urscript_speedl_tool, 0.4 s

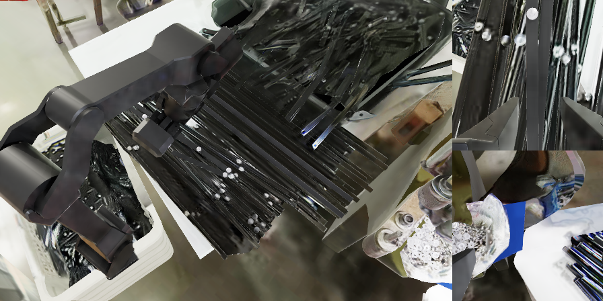R 347 438 -30, 59 66 47, 62 1 -78, 86. L -104 602 355, -30 94 16, 55 3 83, 29. Camera 713, 0 90 44, 100 0 0

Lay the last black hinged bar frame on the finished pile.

speedl(in_tool([0.000, 0.000, 0.000, 0.00, 0.00, 0.00]), a=5) # right
rq_move(0) # right
speedl(in_tool([0.004, 0.008, 0.001, -0.02, -0.02, 0.08]), a=5) # left
rq_move(171) # left
